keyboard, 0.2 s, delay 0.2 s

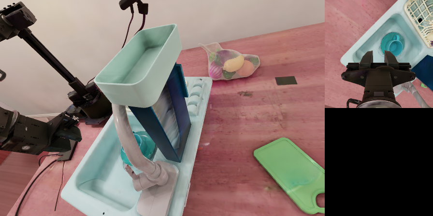R -246 183 139, 12 97 22, 88 -21 44, 26. Camera 378, -22 72 66, 96 29 0

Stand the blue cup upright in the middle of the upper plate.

esc
